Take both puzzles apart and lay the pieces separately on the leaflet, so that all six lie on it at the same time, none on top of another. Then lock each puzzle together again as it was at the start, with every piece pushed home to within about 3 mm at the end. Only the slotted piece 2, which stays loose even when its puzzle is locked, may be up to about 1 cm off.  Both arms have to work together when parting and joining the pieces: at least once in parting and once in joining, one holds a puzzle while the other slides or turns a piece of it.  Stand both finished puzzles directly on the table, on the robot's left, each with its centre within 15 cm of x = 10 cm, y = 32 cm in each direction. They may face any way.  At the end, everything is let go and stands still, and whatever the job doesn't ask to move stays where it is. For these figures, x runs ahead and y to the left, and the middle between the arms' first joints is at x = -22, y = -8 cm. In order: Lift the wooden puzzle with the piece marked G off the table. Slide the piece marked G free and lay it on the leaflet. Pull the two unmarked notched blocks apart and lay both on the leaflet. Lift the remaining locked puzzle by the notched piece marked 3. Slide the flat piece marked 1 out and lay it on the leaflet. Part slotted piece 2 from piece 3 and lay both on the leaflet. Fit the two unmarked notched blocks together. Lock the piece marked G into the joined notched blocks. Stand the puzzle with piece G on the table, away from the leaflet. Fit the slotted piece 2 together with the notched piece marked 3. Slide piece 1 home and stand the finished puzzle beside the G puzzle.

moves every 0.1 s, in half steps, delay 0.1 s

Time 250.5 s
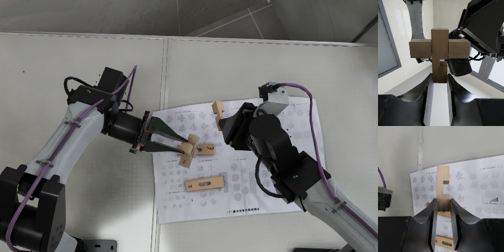C580 R516729295453561564581559503019 L494708275592520468533501594019

R448436482470458556490
R453440479468458554490
R457438477468456556490
R461432476470456556490
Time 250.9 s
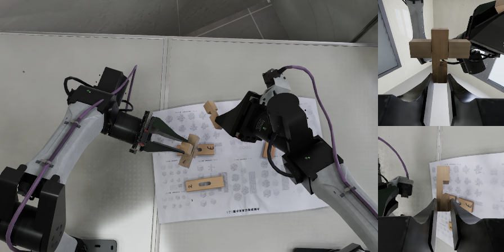C580 R513726295434558548567574501019 L494708275592520468533501594019

R467428475472456557490
R471424477474456557490
R477420476476456557490
R481416478478456559490
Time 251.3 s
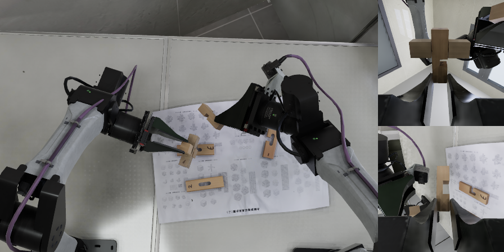C580 R512723295419550530551586494019 L494708275592520468533501594019

R483416478484458556490
R485418475488458552490
R479426470493464543490
R476432468498470536490
